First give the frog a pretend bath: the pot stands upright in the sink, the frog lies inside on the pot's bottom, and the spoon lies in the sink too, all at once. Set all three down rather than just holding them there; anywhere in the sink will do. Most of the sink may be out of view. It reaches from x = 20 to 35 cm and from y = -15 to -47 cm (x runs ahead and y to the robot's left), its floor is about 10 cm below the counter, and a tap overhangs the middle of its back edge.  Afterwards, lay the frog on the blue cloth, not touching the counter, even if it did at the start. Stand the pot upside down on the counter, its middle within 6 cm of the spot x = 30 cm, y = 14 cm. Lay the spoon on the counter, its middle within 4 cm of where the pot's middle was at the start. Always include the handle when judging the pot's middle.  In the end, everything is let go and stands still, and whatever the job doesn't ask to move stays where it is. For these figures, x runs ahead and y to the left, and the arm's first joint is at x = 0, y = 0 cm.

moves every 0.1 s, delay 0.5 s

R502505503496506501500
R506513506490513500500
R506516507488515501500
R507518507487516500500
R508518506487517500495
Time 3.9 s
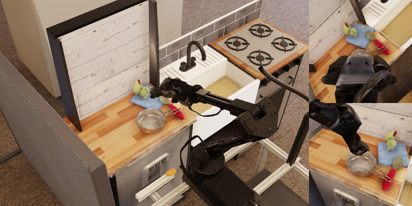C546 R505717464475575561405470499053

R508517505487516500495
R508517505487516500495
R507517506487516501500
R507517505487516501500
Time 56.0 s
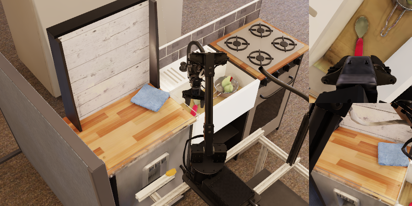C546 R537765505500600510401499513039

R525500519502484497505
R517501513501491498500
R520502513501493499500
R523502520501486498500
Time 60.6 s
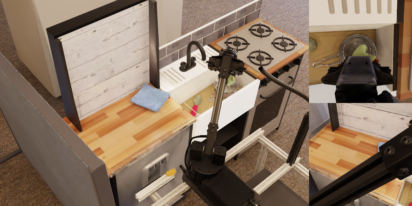C546 R571762533503597524421518441025

hold
hold
hold
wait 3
R487500492500496500490
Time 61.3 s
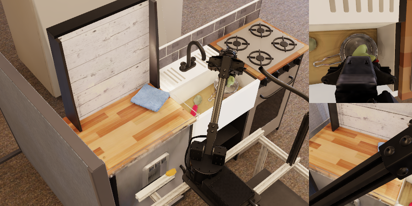C546 R571762533503597524421517441025

R474501483500493500490
R482500488500496500490
R478498490501494500490
R472498486501493500490
R469498481500493500490
R467495483501491499490
R467493482501490500490
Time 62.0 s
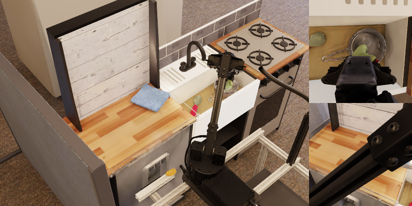C546 R568762527502598522423515439025

R469492483501490500490
R469482479501489500490
R466471475501487500490
R468463476502488500490
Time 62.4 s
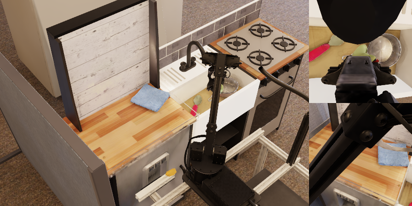C546 R556762520500598522429515431025

R471459478502488500490
R469463478501488500490
R464467479501488500490
R463477482501488500490
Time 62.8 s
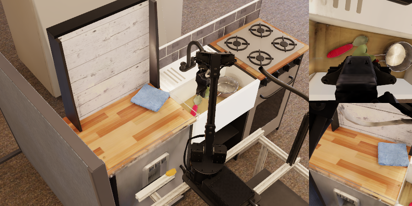C546 R545757512497598521438515423025

R464484486501490500490
R468490488500492500490
R467493491500491500490
R464495493501491499490
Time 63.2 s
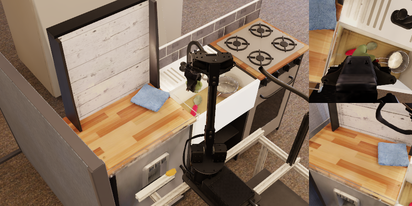C546 R534742503494597523451517414025

R464497494501492499490
R464501499501490499490
R464506505501490500490
R465509507500490500490
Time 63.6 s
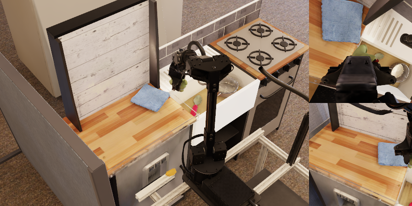C546 R520736497490597522462517409025

R479509504500494499490
R488514505500497499490
R491519508
R491521507
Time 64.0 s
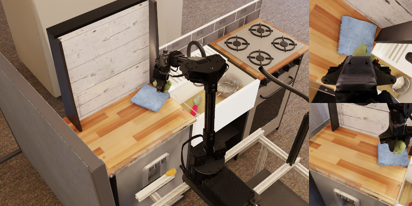C546 R506734495487597522472517406025

R491517506501498500490
R493511505502497500490
R496510504
R497509503
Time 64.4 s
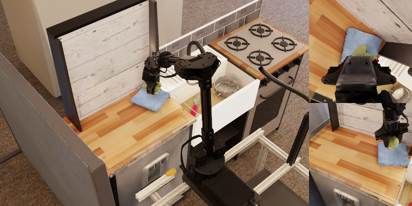C546 R499739496487597519478515404025

R498510502
R498510501
R498510501
R498509501
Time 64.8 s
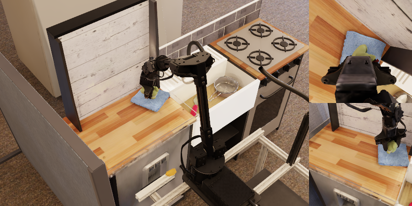C546 R497745497486597518479515404025

R499506500500499499520
R499503500500499499520
R499503500500498499515
R499503500
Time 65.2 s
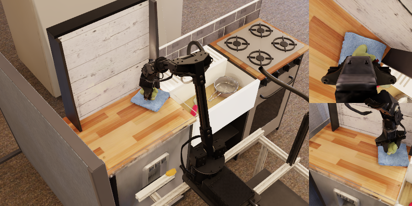C546 R496748498486597520479516404025

R499503500
R499503500
R499503500
R499503500
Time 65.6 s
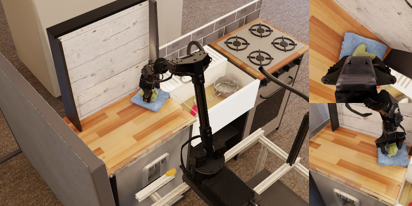C546 R496748498486597520479516404042

R499503500
R499503500
R499502500
R499502500
R499502500
R499502500
R499502500
R499502500
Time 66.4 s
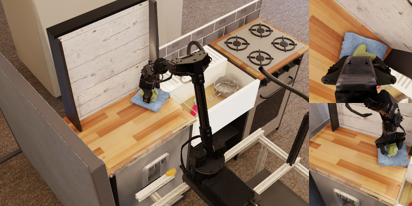C546 R496749498486597519479516404043

R499502500
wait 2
R501487497
R503473493
R509468494503503501500
R514468497506507503500
R519482499507512504500
R522492503509516505500
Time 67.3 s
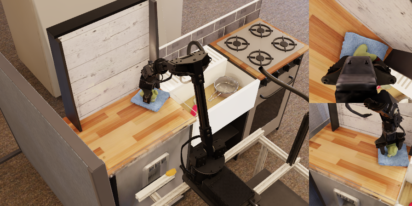C546 R496749498486597519479516403043

R524496503509517505500
R523495502509516505500
R522495501510516505500
R522496500510516505500
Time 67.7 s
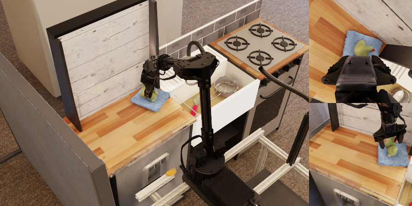C546 R498739495485596524475520405043

R521496500510516505500
R521497501509516505500
R520497501509516505500
R521497501510516505500
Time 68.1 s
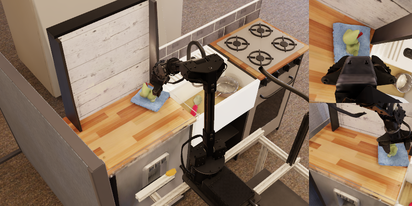C546 R507738496486591538452528417043

R520498501509515505500
R520500501509515505500
R522500503509516505500
R524501503509516505500
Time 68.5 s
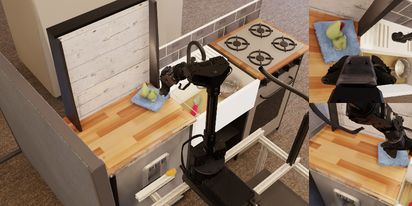C546 R514738496491584553432534434043

R524502504509516505500
R524502504508516504500
R523504505508516504500
R522505506508517504500
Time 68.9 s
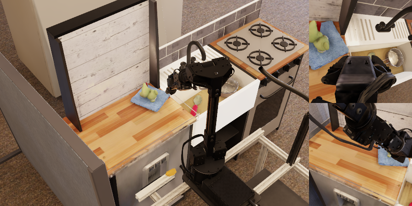C546 R522738498498575566416534459043

R521506508508517504500
R521507511508516504500
R521506512508516504500
R521504513509517505500
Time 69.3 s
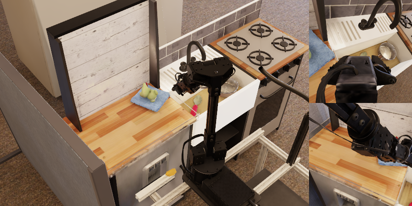C546 R530738501508565575406531484043

R520504512510517505500
R521505511510517504500
R520507510509516505500
R519507510509517505500
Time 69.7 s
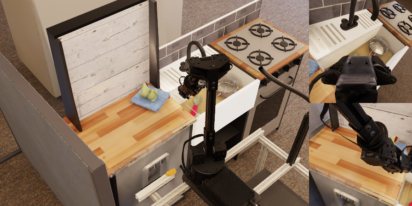C546 R536741503521559578404526506043

R518508509509518505500
R517509510509517505500
R517512511509516505500
R518515511508515504500
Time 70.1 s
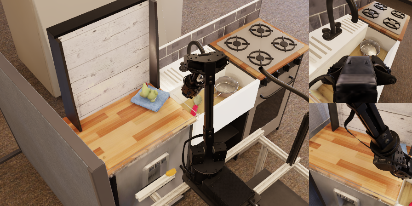C546 R543743509534551579406517530043

R516522512504509502500
R514525513502504501500
R512523512
R510518510
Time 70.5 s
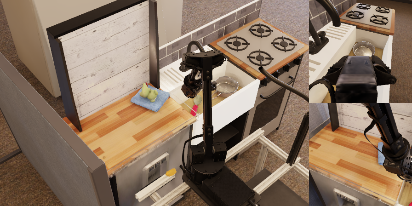C546 R548746513548544576414505552043

R507509506
R506508504
R505508505
R504509505
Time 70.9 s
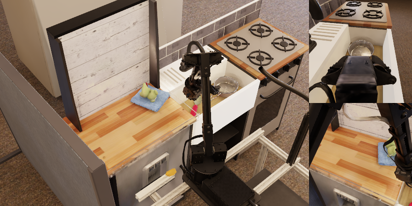C546 R553755518554542572420499560043

R505507504
R504506504
R505506503
R505505504
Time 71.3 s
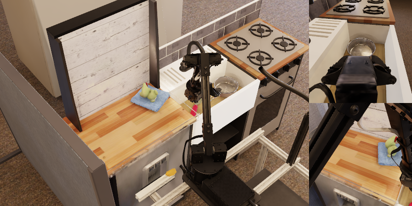C546 R555760521555542572420499561043

R505505504
R504502503
R503500502
R503499501
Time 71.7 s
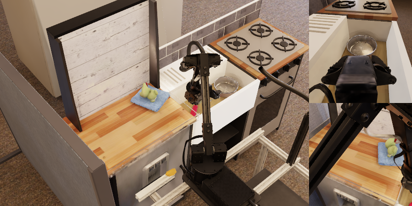C546 R555764522555543572421499561043

R503498501
R503498501
R503498501
R503498501
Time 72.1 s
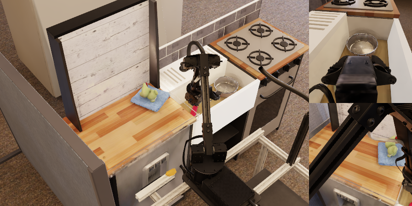C546 R555766523555543572421500561043

R503498501
R502499501
R502499501
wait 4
R504508503
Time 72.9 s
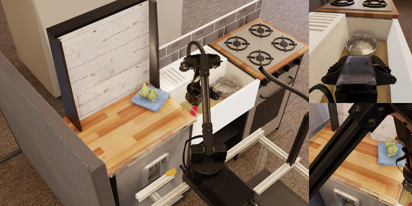C546 R556766523555542572421499561043

R506515507
R508521506
R508521506
R505512504499501500460
R502505500499501500460
R500501499500500500472
R500501500500500501479
R499501500499500500479
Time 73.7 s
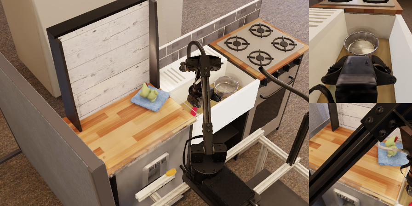C546 R559772526556541572421499561043

R499501499499500500479
R500488499
R500475498
R500469499
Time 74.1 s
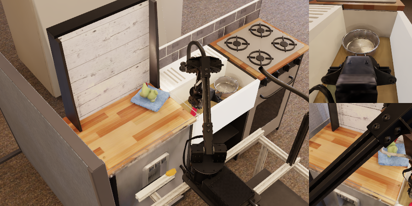C546 R559773526556541572421499562021

R500466501
R500480499
R500493499
R500499498
R500499498
R500500498
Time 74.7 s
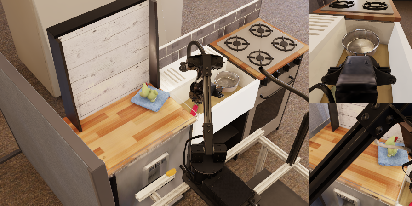C546 R559765526556540572421500561021

R500500498
R500499498
R500499498
R500500498
R500500498
R500499498
R500499498
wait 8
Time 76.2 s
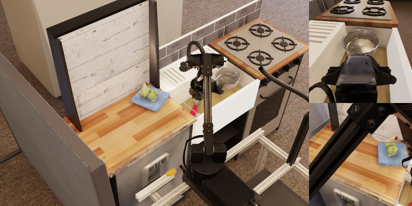C546 R559762526556541572421500562021

R500487494497500503490
R499474489493500507490
R497459486491500509490
R495452483490500511490
R489454483491503513490
R485457486492505513490
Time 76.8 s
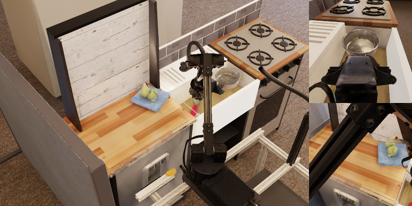C546 R559761525555545571421500561021

R481461485492505513490
R480463483493505513490
R477461484493505513490
R477462483492505513490
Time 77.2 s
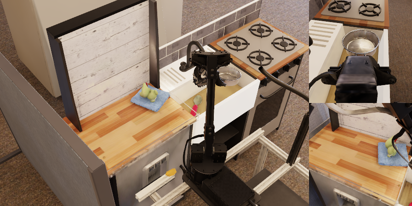C546 R558746518549562561422500563021

R475465483492504513490
R474468482492504513490
R474473481492505513490
R475477481492504512490
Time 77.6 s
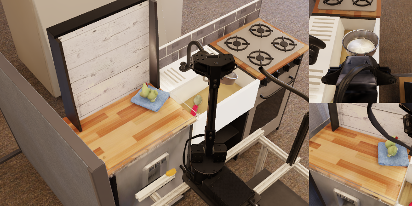C546 R551732509539580546429494570021

R482484488495502508490
R481487488495502508490
R475487482492504511490
R480489486494502508490
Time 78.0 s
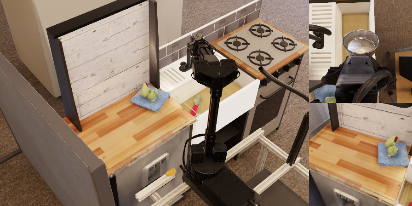C546 R540718498523593529437492578021

R480492485495502507490
R475494480493504510490
R477495482494503508490
R477496481493503509490
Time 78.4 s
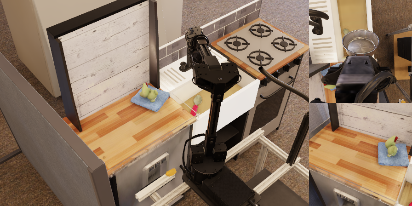C546 R531713491510598516442492581021

R473497477490503512490
R480498484493502508490
R481499485495502510490
R476500481493503515490
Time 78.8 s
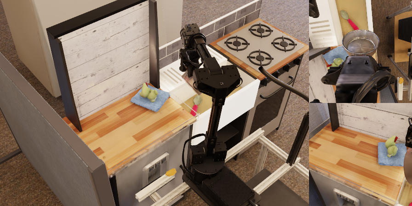C546 R524710486499599510446491584021

R473501480492502516490
R472502482493502516490
R472503481493502516490
R472504480493502516490
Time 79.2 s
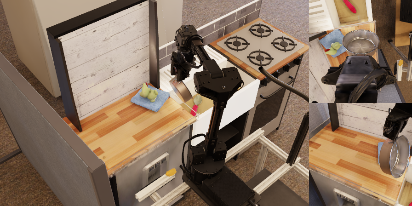C546 R515708479484599501451491587021

R472506482493502516490
R473508483493502516490
R474512485493502516490
R473515486492502516490
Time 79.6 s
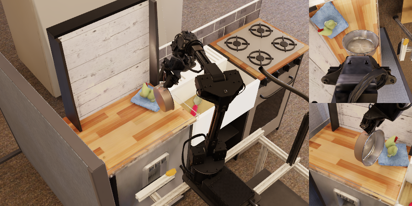C546 R504708471461591491457490590021

R473517487491502516490
R474519488491502516490
R475521490491502515490
R475523491491502515490
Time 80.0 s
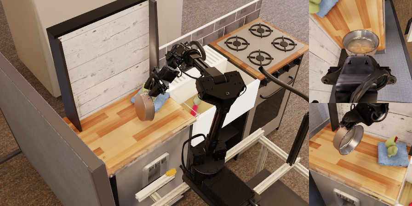C546 R492710463436575485464488593021

R475523490490502515490
R475523489490501515490
R475525490490501515490
R475527491490501514490
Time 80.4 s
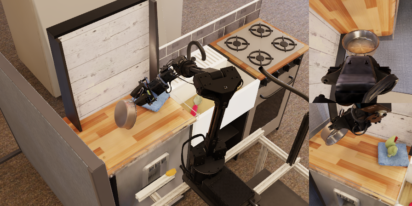C546 R483714460420557482469487594021

R484518492492499508490
R492517495494499505490
R493518500496500507490
R499521500496500503490
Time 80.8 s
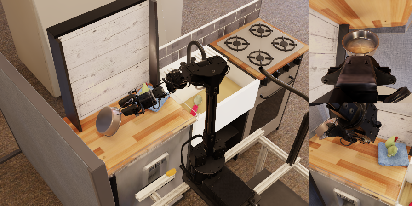C546 R473722458408534482477489597021

R504517501
R505511502
R504508501
R503509502
